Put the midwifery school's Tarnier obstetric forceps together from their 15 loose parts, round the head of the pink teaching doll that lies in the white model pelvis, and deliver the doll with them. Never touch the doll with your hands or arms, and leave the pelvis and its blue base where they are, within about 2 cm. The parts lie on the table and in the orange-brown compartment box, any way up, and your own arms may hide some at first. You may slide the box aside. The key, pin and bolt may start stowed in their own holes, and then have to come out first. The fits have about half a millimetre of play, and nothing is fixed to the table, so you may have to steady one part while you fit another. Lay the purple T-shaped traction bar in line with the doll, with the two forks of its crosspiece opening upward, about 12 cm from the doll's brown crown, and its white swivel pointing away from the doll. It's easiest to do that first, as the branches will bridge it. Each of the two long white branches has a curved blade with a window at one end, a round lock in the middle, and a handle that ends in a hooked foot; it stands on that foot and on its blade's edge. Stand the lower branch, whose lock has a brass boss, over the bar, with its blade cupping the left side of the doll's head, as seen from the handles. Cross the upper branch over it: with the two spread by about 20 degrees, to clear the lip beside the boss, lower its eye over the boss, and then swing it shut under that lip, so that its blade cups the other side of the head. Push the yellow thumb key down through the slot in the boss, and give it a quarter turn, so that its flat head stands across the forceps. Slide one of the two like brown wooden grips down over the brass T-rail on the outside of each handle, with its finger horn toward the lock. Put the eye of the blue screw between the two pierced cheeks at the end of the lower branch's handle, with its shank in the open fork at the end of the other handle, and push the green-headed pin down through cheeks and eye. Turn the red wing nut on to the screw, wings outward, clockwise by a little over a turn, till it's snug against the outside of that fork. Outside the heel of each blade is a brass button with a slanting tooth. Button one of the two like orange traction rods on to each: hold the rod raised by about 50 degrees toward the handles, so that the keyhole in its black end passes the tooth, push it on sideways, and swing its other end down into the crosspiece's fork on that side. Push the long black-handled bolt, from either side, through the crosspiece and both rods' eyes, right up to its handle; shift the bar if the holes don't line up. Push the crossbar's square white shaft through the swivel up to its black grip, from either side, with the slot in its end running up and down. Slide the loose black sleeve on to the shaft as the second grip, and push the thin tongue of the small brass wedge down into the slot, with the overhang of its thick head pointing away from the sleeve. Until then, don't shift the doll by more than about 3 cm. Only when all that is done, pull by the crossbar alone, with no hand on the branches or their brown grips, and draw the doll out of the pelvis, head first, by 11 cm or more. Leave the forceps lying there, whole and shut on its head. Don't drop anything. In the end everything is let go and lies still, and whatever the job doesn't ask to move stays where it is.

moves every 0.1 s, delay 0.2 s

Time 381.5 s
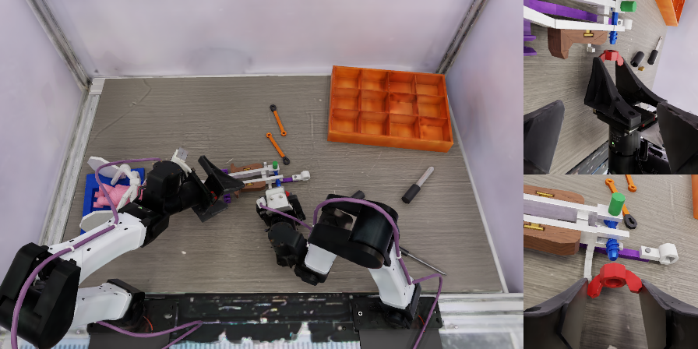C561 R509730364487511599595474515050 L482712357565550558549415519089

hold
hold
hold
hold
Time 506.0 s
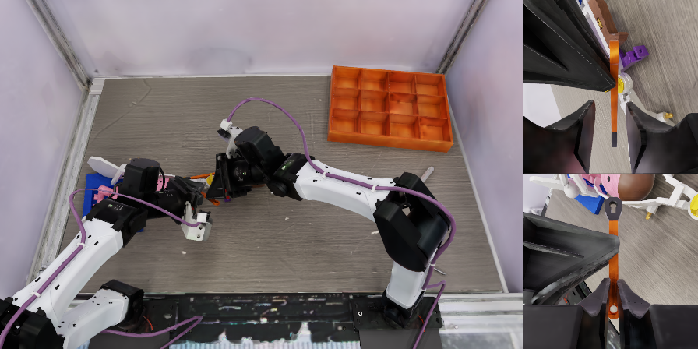C561 R466705352419555521557566549009 L464710352570561537471572437029

hold
hold
L500500500500501500470
L500500500500501500470
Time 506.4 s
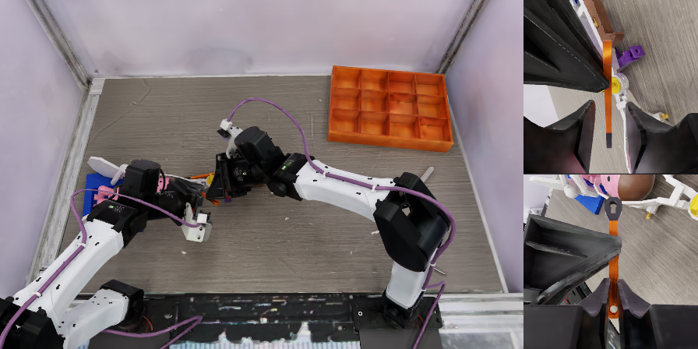C561 R466705352419555521557566549009 L463710352570561537471572437029

L500500500500501500482
L500500499500501500495
L500500499500501500495
L500500499500501500495
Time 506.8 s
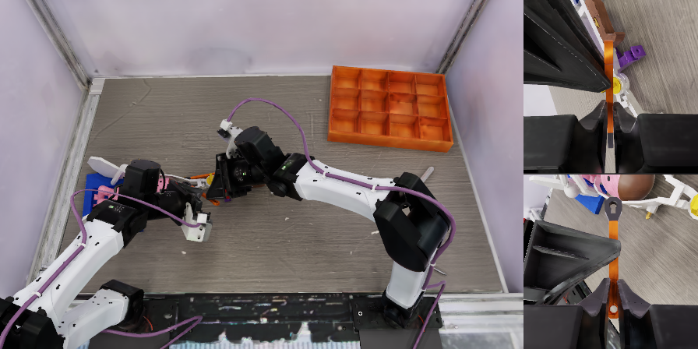C561 R466705352419555521557566549009 L464710353570561537471572437005

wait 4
R500500500500500500514
R501500500501500500509
R500500500500500500508
hold
hold
hold
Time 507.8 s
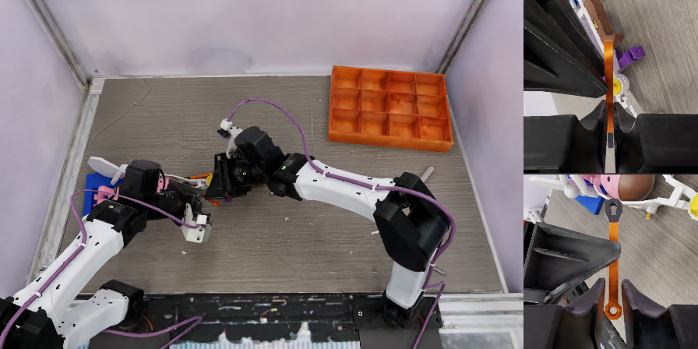C561 R466705352419555521557566549018 L464710352570561536470572437005

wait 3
R508495498
R515491496
R521486493
R527482490
R525487491
R518496491
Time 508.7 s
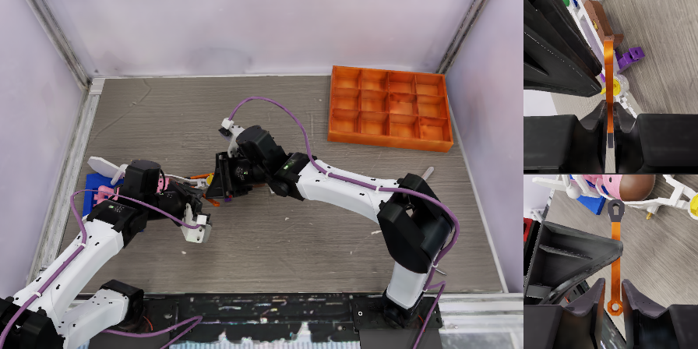C561 R468701352419553523557566549018 L464710352571561536470572437005

R512506491498498497500
R510512490497497496500
R510511491498497496500
R509510491498497497500
